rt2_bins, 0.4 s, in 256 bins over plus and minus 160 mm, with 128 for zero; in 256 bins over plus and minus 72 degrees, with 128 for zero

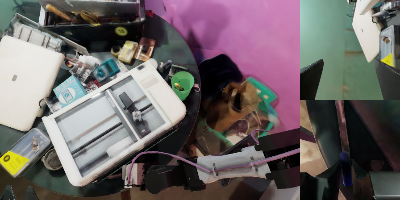R 152 47 17, 42 65 -64, 85 -52 3, 17. L 284 330 191, 80 -59 -12, -12 4 -99, 86. Camera 150 7 764, 28 -18 -94, -53 -85 1

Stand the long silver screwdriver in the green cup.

0 128 128 128 128 128 128 255 128 128 128 128 128 128 0
